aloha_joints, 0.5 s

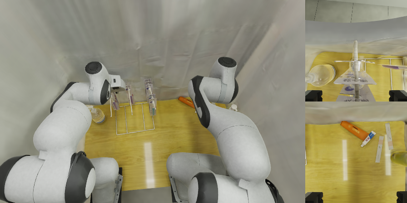R joints -7 -36 -11 -152 -8 116 31, 329 -348 347, -2 0 -100, 3 -100 0, 78. L joints 4 -23 -12 -152 -4 139 35, 423 182 305, 17 1 -99, 10 -99 0, 74. Camera -91 -42 1126, 48 -2 -88, -5 -100 -1
[0.076, -0.404, -0.208, -2.653, -0.067, 2.426, 0.612, 0.94, -0.126, -0.627, -0.198, -2.657, -0.139, 2.019, 0.540, 1.00]

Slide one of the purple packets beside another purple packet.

[0.071, -0.408, -0.200, -2.654, -0.066, 2.424, 0.614, 0.94, -0.126, -0.627, -0.198, -2.657, -0.139, 2.019, 0.540, 1.00]
